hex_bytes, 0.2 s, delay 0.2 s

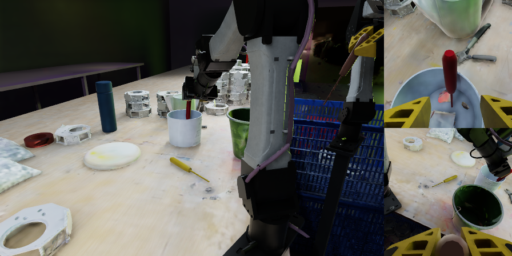R 378 16 560, -91 41 0, -10 -21 97, 17. L 8 182 785, -26 60 76, 97 13 22, 42. Camera 342, 0 35 94, 100 0 0

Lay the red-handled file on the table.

800800800800800800FA182A7EA8DE7FC8177FE8D3
